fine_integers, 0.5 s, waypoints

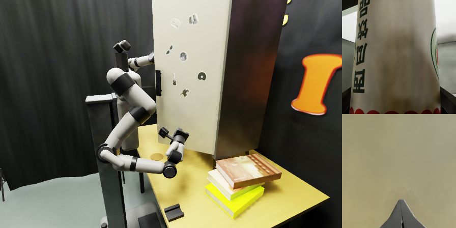R 253 -137 271, 50 85 14, 30 -32 90, 0. L 346 41 484, 66 -39 -64, 51 86 0, 64. Camera -110 -893 672, 35 87 -34, 93 -37 0
25348,-13701,27139,9396,17836,23145,0,34607,4136,48450,5954,22019,-2840,6432

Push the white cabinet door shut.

27746,-11530,26895,10109,17599,23291,0,33940,9828,49283,5196,22184,-2380,5933
